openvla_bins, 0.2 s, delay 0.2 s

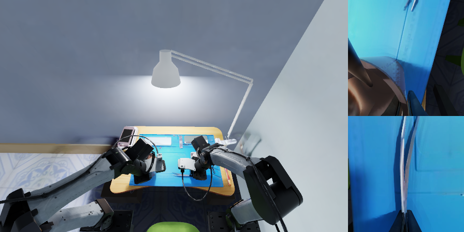R 87 294 770, -35 65 67, 3 -71 70, 3. L -111 253 695, 28 47 84, 24 81 -53, 7. Camera 795, -1 -65 -76

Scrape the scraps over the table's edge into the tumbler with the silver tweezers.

128 128 128 128 128 128 5 128 127 128 128 128 128 14
